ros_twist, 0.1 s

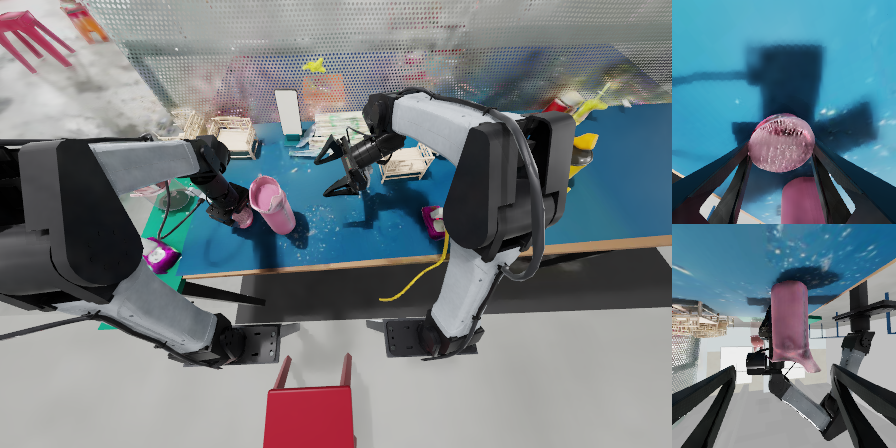R 365 10 160, -19 86 -47, -98 -22 -1, 98. L 333 262 24, 0 0 -100, 90 -43 0, 62. Camera 52 -4 554, 42 -3 -91, -4 -100 1

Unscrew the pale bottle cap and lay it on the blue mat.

right_twist: {linear: {x: 0.001, y: -0.002, z: -0.003}, angular: {x: 0.00, y: 0.00, z: 0.00}}
right_gripper: {position: 0.098}
left_twist: {linear: {x: 0.002, y: 0.006, z: 0.000}, angular: {x: 0.04, y: -0.01, z: 0.00}}
left_gripper: {position: 0.055}
